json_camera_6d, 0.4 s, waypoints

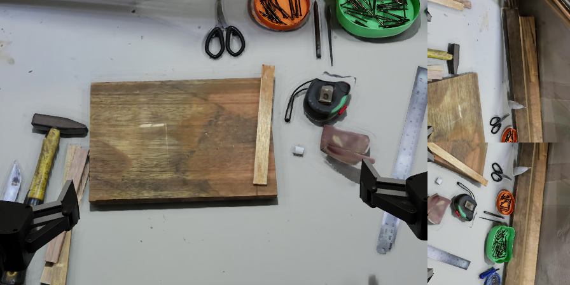R 231 11 641, -15 -53 83, 98 -20 5, 107. L -220 40 628, 8 -56 83, 100 9 -3, 107. Camera 796, 0 -34 -94
{"right": {"position": [0.231, 0.011, 0.641], "rotation": [-0.142, -0.824, -0.548, 0.978, -0.202, 0.050], "gripper": 0.107}, "left": {"position": [-0.220, 0.040, 0.628], "rotation": [0.059, -0.825, -0.562, 0.995, 0.091, -0.030], "gripper": 0.107}}

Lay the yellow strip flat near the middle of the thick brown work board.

{"right": {"position": [0.212, 0.002, 0.654], "rotation": [-0.167, -0.886, -0.432, 0.976, -0.210, 0.052], "gripper": 0.072}, "left": {"position": [-0.220, 0.040, 0.628], "rotation": [0.059, -0.825, -0.562, 0.995, 0.091, -0.030], "gripper": 0.107}}
